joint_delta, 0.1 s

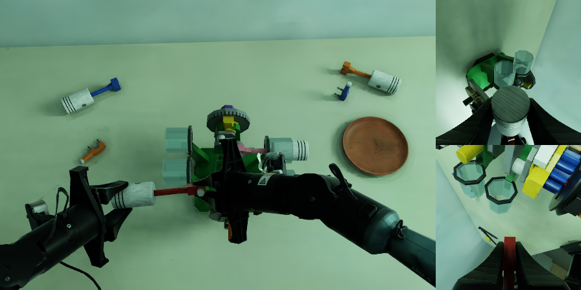R joints 45 90 -56 52 23 75, 255 40 207, 30 71 -63, -86 -9 -51, 12. L joints -8 53 -25 -54 28 -51, 240 179 206, 64 -48 -59, 71 8 70, 40. Camera 18 12 855, 44 0 -90, -2 -100 -1

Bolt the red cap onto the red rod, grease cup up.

R496491512497492503488 L505486505526494473460
